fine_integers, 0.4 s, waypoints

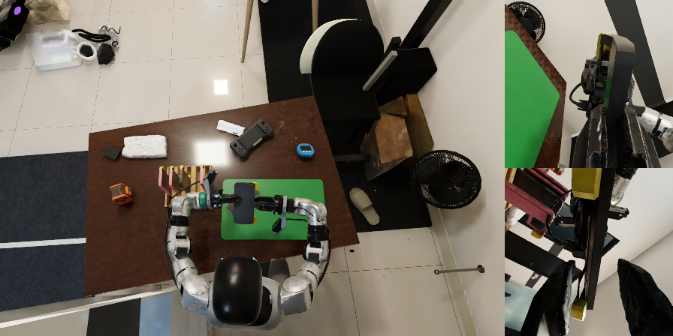R 293 -32 211, 11 99 -6, -52 11 85, 35. L 310 32 213, 3 -99 11, -52 8 85, 10. Camera 73 -29 1151, 35 1 -94, 0 -100 -1
29273,-3212,21110,-4366,19563,17923,3503,30968,3176,21308,14324,-3773,4668,1032

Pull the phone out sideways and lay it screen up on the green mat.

29123,-1867,20527,-4452,19704,18100,309,30965,3166,21299,14324,-3780,4663,0
